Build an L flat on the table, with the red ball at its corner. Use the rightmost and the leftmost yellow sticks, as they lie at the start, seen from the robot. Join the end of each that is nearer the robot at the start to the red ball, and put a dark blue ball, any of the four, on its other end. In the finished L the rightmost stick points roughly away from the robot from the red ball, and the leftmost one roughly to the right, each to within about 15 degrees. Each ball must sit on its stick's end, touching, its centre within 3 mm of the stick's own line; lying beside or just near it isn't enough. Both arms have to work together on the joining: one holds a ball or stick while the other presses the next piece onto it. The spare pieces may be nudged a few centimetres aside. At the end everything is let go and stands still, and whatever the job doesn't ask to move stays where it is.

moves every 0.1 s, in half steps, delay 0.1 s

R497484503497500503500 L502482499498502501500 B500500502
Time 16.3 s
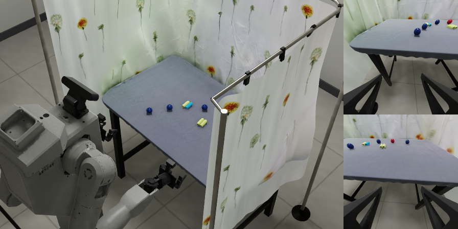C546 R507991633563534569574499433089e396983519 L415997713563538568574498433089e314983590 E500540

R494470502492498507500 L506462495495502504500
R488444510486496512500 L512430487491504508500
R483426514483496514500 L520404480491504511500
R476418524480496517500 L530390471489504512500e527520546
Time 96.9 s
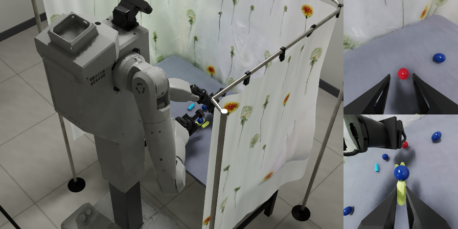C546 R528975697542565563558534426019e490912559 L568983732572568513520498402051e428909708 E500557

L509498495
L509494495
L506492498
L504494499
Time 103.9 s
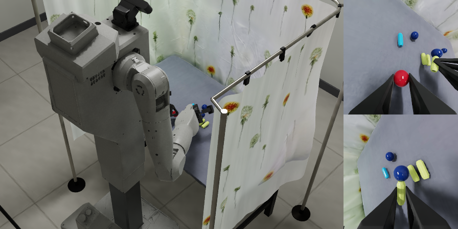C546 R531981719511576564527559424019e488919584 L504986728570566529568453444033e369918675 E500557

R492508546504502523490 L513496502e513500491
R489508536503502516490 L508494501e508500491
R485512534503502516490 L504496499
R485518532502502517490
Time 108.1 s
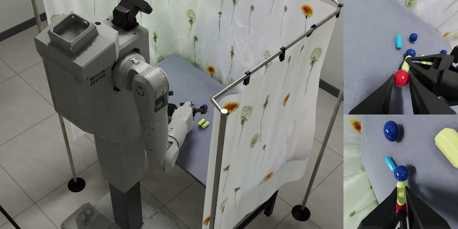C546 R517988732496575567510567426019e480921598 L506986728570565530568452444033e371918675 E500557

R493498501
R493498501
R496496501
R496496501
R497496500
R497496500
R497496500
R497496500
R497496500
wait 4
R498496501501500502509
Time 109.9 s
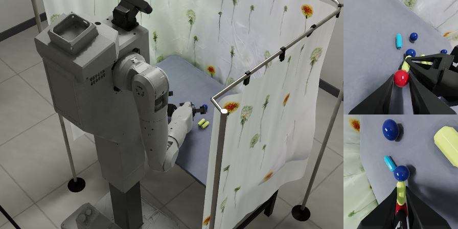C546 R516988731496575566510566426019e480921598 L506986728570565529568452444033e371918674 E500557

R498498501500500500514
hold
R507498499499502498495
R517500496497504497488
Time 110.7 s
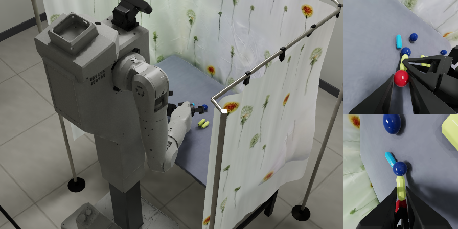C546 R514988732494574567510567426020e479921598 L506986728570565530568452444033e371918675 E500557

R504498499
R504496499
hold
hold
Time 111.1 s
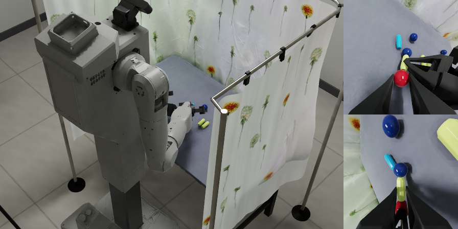C546 R515988732495574567509567426020e479921598 L506986728570565530568452444033e371918675 E500557

hold
R497498500500498500505
R498498501500498500505
hold
R501496502
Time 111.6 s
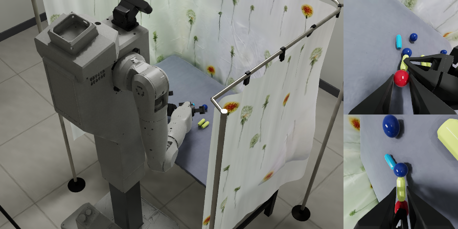C546 R515988732495574567510567426024e479921598 L506986728570565530568452444033e371918675 E500557

hold
hold
R500498500500500500506
R500498500500500500506
hold
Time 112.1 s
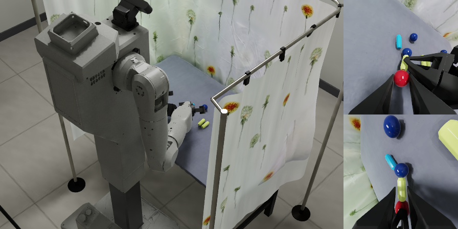C546 R515988732495574567510567426027e480921598 L506986728570565530568452444033e371918675 E500557

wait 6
R500496500
R500496500
R500496500
R500496500
R500496500
R500496500
hold
hold
hold
hold
R499490493
R501482486
R502468475499498498500
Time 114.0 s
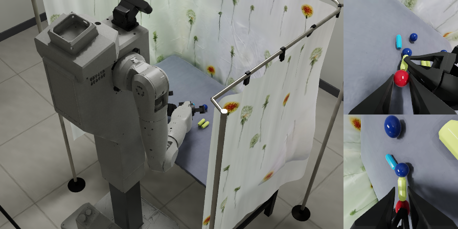C546 R515987732495574567510567426028e479921597 L506986728570565530568452444033e371918675 E500557

R505462464497498497500
R513454463494492490500
R517452464488486486500
R530456471486482481500 L498498501502502499490
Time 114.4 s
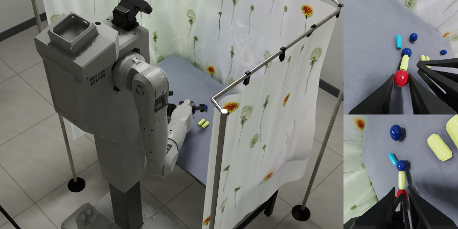C546 R516980725496577563516563424028e480921592 L506986728570565530568452444033e371918675 E500557

R540458479485480476500 L497498503503504500490
R552470481483480475500e545494500 L494502505506508500490
R561476482482480476500e551492504 L494504508507512499490
R561488482482478476500 L491504513510516496490
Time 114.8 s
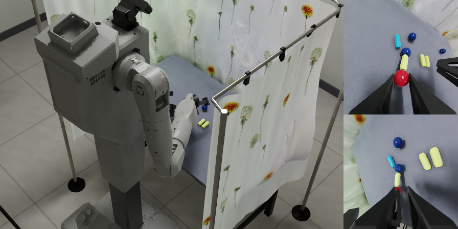C546 R523974721499585553536550421028e488920589 L506986728572564528565453441033e370918676 E500557

R569494482482478473500 L490504519513518497490
R571506481481478474500 L489506520513520497490
R568516481481478474500 L490506519513522497490
R563524485481480474500 L491504523513522497490
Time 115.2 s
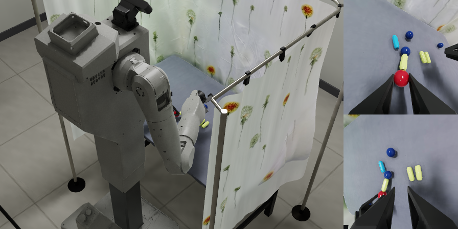C546 R534975717507590542556531423028e500918591 L505988729577559522555455429033e367917683 E500557

R559530486482480476500e577474507 L491504523514520498490
R546534489487484482500e569476506 L493504525514520498490
R545532490490490485500 L494502521513522497490
R537522491494496490500 L496504522513522497490
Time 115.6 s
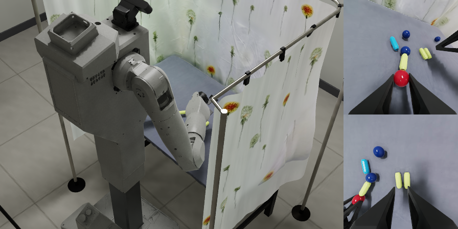C546 R542982715515593533569514429028e512915592 L504989732582556515542461418033e365915691 E500557

R514514498 L494502526515520495490
R504504502e523488502 L495502525515520495490
Re524488500 L497502524513520497490
R510494499 L498502523513520497490
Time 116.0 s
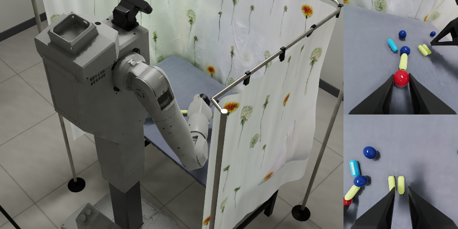C546 R544985714517593531571511431028e515914593 L504990735585552507527467410033e365913699 E500557

R513492500 L501498526513522497490
R504496499 L501500526513522497490
L501498528515520495490e512490529
Re520488499 L501498526515520495490
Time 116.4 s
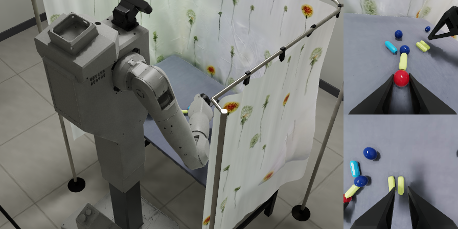C546 R545985714517593532571510431028e517913593 L504991738587549498512475404033e367911706 E500557

Re524486498 L501500520513520497490
R509494498 L503500521513522497490
R508494501 L505496527513522497490
L506496529513520497490
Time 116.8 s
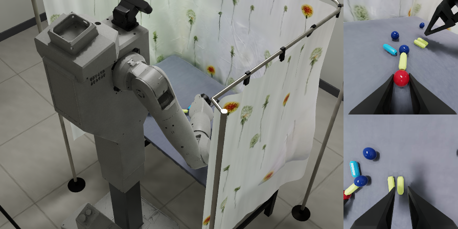C546 R546985714517593532571511430028e519912592 L504992740587547488496483402033e370910711 E500557

R496498501 L507494526515520495490
L506496522513520497490
Re520488499 L506496519510518496490
Re521486500 L504496517507512496490
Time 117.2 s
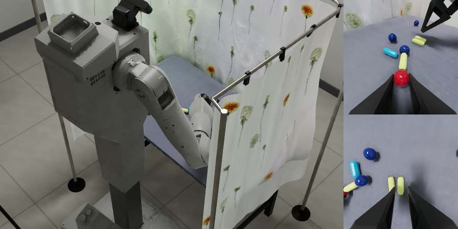C546 R545985714517593532571511430028e520911592 L506992744586546480482491402033e375909716 E500557

R504496499 L505496515509512498490
R506496500 L505498509509514498490
L505498509507512499490
R494498500 L505496512504508499490
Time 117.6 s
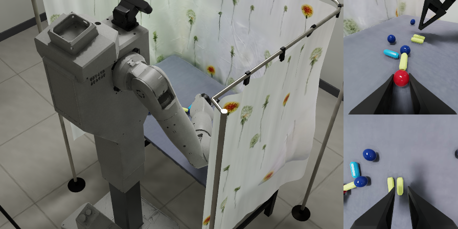C546 R546985714517593532571511430028e522911592 L506992746585546474473497404033e377908720 E500557

L502496506503504500514
Re516490500 L502498499502502499514
Re514490501 L500498497500502500511
R506494500 L500498497
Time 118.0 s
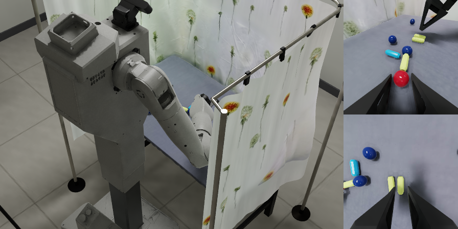C546 R545985714517593532571511430028e523910592 L507992748585546473471499404044e379907721 E500557

R503496500
hold
R496498501
R497498500
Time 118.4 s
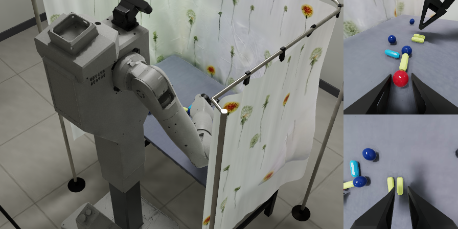C546 R546985714517593532571511430028e524910592 L507992747585546473470499405045e379907721 E500557

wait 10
L499494498
L497492500
L494478502
L493464504
L487454506501490502500
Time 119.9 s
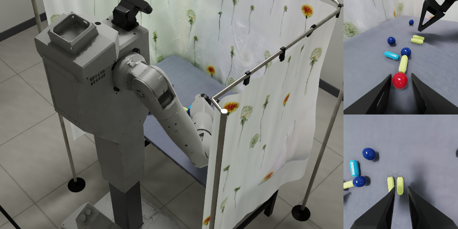C546 R546985714517593532571511430028e524910592 L507990747584546472469499405045e378907721 E500557

L481456509500480503500
L476466500497472505500
Re513490502 L476476494497468508500
Re514490501 L474482488497464508500
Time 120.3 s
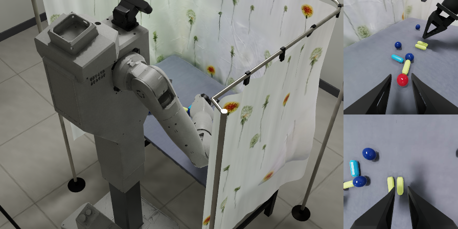C546 R545985714517593532571511430028e524910592 L505982749586548486485499401045e369906720 E500557

R506494500 L474482485495464507500
R506494500 L471486485494464508500
L470488486494464508500
L470490486495464507500e469512437
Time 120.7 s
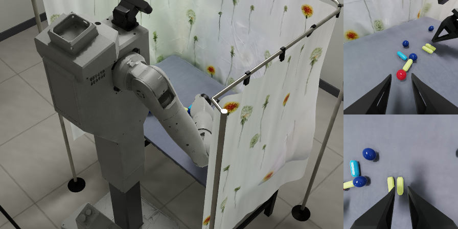C546 R546985714517593532571511430028e525909592 L501979748584553508512496401045e360907712 E500557

L470490486495464507500e477514430
L475494477494464505500
L476494473492464507500
L473494478492464507508
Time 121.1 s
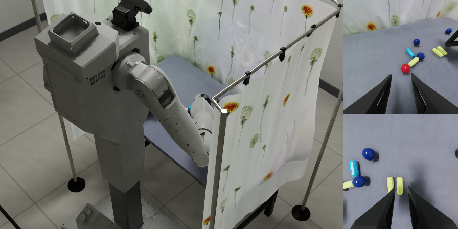C546 R546985714517593532571511430028e526909592 L495977749576558529538496408045e356909700 E500557

L474492485494464505508
Re510492502 L474494485495462507506
Re513490502 L474496485495462507500
R503496500 L475496480494464505500
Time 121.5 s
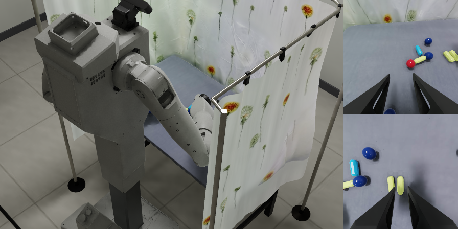C546 R545985714517593531571511430028e526908592 L489976748563562547562498421052e357912687 E500557

R504496502 L474496483494462505500
L468498485494464505500
L466498482495466504500
L453506480495476504500
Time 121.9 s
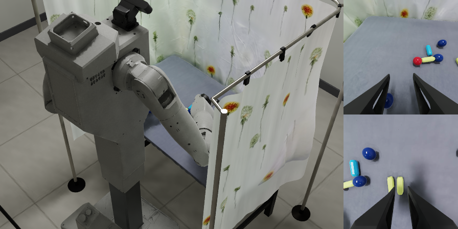C546 R546985714517593532571511430028e527908592 L483976746546565560580499440053e360915674 E500557

L446512480496486501500
L450512485498492501500e477486459
L455512494e480488467
L467512492
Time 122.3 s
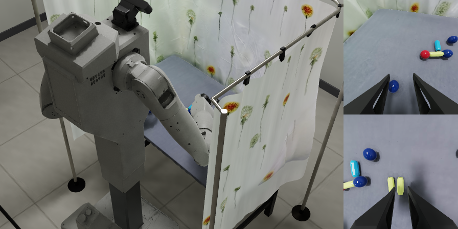C546 R546985714517593532571511430028e527908592 L474979743538567563586500448053e358914665 E500557

L478510487
L479506494
L482506497
L483506499
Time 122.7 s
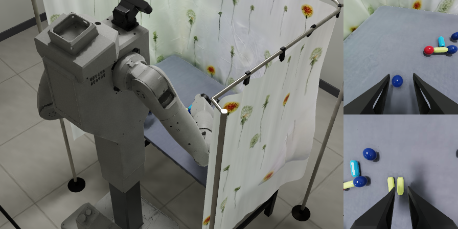C546 R546985714517593532571511430028e527908592 L470981741538567563586499449053e355913662 E500557

L483504499
L484506500
L486508502
L489506502
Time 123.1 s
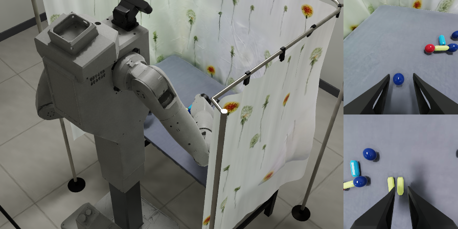C546 R546985714517593532571511430028e527908592 L469982741539567563586499448053e354912662 E500557

Re508492501 L491502502
Re508492501 L493498504
R503494500 L493498504
R503494500 L494498502
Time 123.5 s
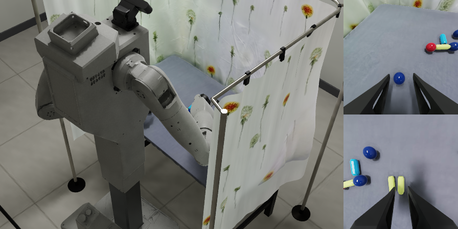C546 R545985714517593532571511430028e528907592 L468983741539567563586499448053e354912662 E500557

L497496503
L498496501
L498496501
hold
hold
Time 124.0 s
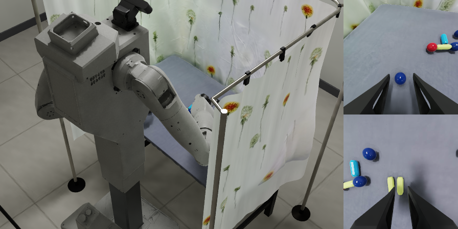C546 R546985714517593532571511430028e528907592 L468983741539567563586499449053e353912662 E500557

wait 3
R498506501 L500506500
R494514502 L503514500
R493522504 L503522500
R491524508500498500500 L504524499
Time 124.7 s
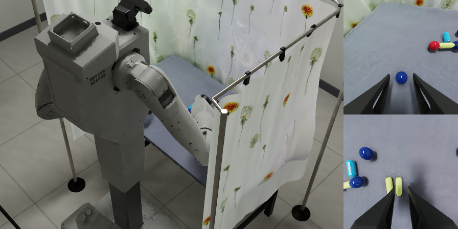C546 R546987713518593531570510430028e528907593 L466985741538567563586500449053e354912662 E500557

R489520509 L507518502
R494508508 L509508498
R498506507 L510506496
R498508507 L509508498
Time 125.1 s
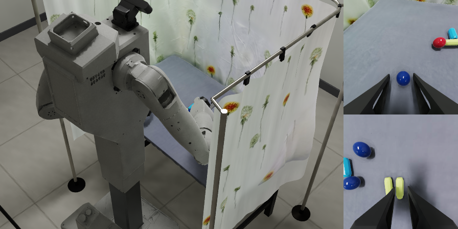C546 R545991714517594531571510430028e527908594 L466989742538567564586500449053e355913663 E500557

R495512507 L507512496
R492510507 L506508498
R494508505500498500478 L507508496499500498466
R497506505500498500478 L507506496499500498466
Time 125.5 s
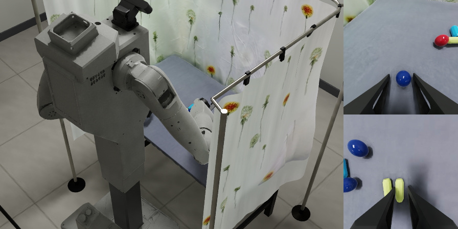C546 R545994714517594531571510430023e527908595 L466992742538568563586500449046e355913663 E500557

R500502506502498499489 L507502496500500500479
R497502503500500500489e486504502 L507500496500500500486
R496502501500500500489e486504502 L506500495499500498486
R490504501 L506500495499502498486
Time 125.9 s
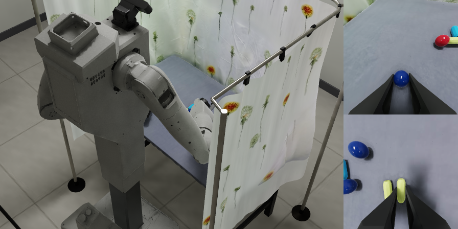C546 R546994715518593531571510430018e526909596 L467992742538567564586500449034e356913663 E500557

R492502499 L505500496
R492500499 L505500496
R492500499 L505498496
R493500498 L502500496
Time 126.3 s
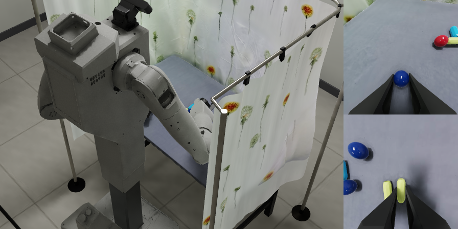C546 R546994715518593531571510430018e526909596 L467992742538567564586499449034e356913663 E500557

R494500500
R496500498
R496500498
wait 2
L500484500
L500472500
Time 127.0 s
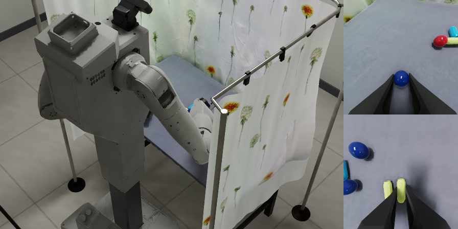C546 R546994716518593532571509430018e525909596 L467992742539567563586499449034e356913663 E500557

L503452503496502495490
L507436508493504492490
R499494498 L517434517488508486490
R499490498 L527442522483510480490
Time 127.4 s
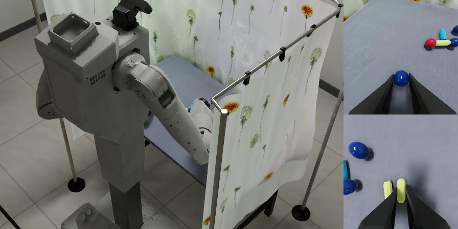C546 R546994715518593532571510430018e525909596 L469986739543570557584493446034e354912664 E500557

R496468501 L539450524480512477490
R497448503 L545454527480514477490
R486432515 L550458531480514477490
R481428521 L550462533480514477490
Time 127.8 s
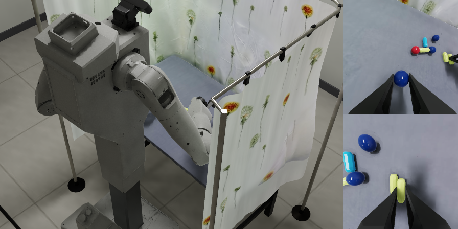C546 R540990715515594530572511431018e524910595 L477979741559571539575470441034e353912669 E500557

R490448519 L531474526490508488490
R474466525507498499490 L525480526491506489490e520504520
R458474528510498499490 L535480520484510485490e524506524
R464474526510500499490e474510504 L530484519487508488490
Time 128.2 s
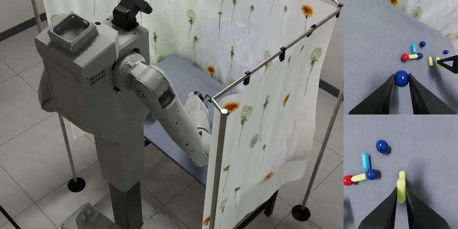C546 R535984717515593532572512432018e523910594 L485975744570567525566455439034e356914676 E500557

R463478527518496503490e478506493 L541476526487508485490
R464482529526492506490 L551472525482512479490
R476486521531490505490 L556476531478514477490
R487490516534490505490 L557476535479512479490
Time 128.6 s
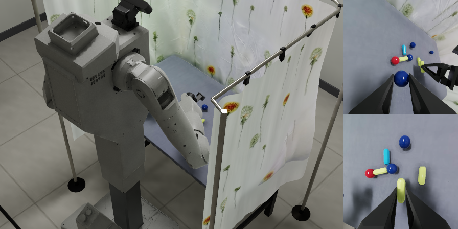C546 R522982723507588546574526439018e519912592 L494973744580560509553438442034e362915682 E500557

R492492515534490505490 L557478533479514479490
R492492515532490507490 L557480530479514479490
R489492518532490507490 L558484527479514479490
R490492519534492505490e494498487 L559484528479514479490
